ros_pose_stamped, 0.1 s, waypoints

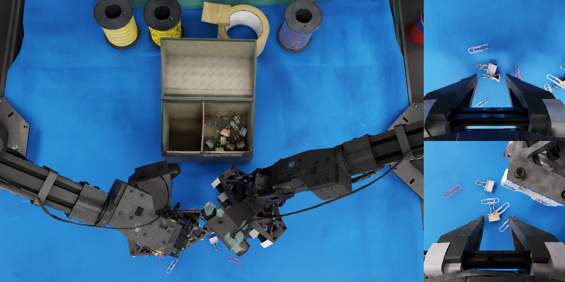R -141 -44 21, -29 36 -89, 76 65 1, 31. L -166 70 15, 2 1 -100, 29 -96 -1, 41. Camera -159 11 781, 23 -2 -97, 1 -100 2
right_pose: {position: {x: -0.1411, y: -0.0437, z: 0.0208}, orientation: {x: -0.406, y: -0.883, z: -0.105, w: 0.212}}
right_gripper: {position: 0.0314}
left_pose: {position: {x: -0.1661, y: 0.0696, z: 0.0148}, orientation: {x: -0.989, y: -0.145, z: -0.010, w: 0.004}}
left_gripper: {position: 0.0409}

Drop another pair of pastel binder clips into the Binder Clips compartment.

right_pose: {position: {x: -0.1412, y: -0.0478, z: 0.0156}, orientation: {x: -0.405, y: -0.885, z: -0.098, w: 0.208}}
right_gripper: {position: 0.0326}
left_pose: {position: {x: -0.1642, y: 0.0718, z: 0.0122}, orientation: {x: -0.989, y: -0.148, z: -0.012, w: 0.005}}
left_gripper: {position: 0.0411}
